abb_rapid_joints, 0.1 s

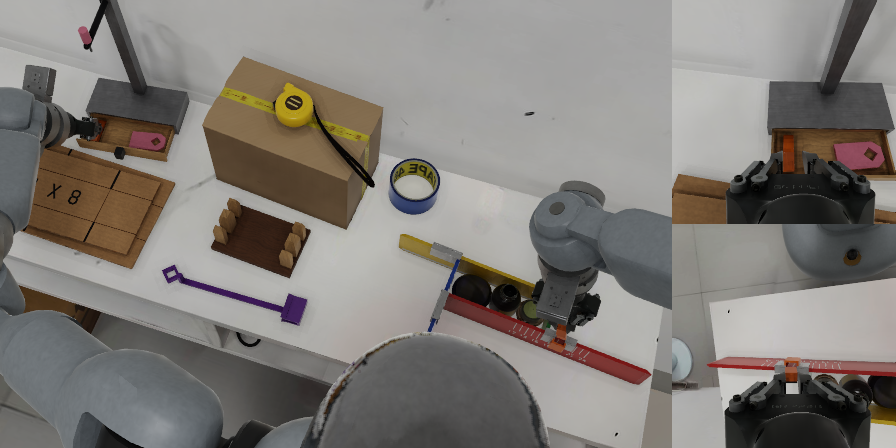R joints 31 65 -97 97 -8 16 -67, 421 -167 121, -2 -21 -98, 7 98 -21, 14. L joints 35 -25 15 -39 -62 33 24, 539 717 47, 53 7 -84, 16 -99 1, 24. Camera -80 18 1300, 42 15 -90, 34 -94 0
T_ROB_R: MoveAbsJ [31.4,64.6,-97.0,97.4,-7.8,16.4,-66.7], vmax, fine, tool0;
T_ROB_R: g_MoveTo 14.2;
T_ROB_L: MoveAbsJ [35.4,-24.7,14.9,-39.3,-62.2,32.8,24.2], vmax, fine, tool0;
T_ROB_L: g_MoveTo 23.9;

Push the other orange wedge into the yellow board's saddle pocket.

T_ROB_R: MoveAbsJ [31.5,64.6,-97.2,97.4,-7.8,16.4,-66.6], vmax, fine, tool0;
T_ROB_R: g_MoveTo 0.0;
T_ROB_L: MoveAbsJ [34.1,-24.3,17.4,-38.8,-63.2,32.3,24.0], vmax, fine, tool0;
T_ROB_L: g_MoveTo 24.5;
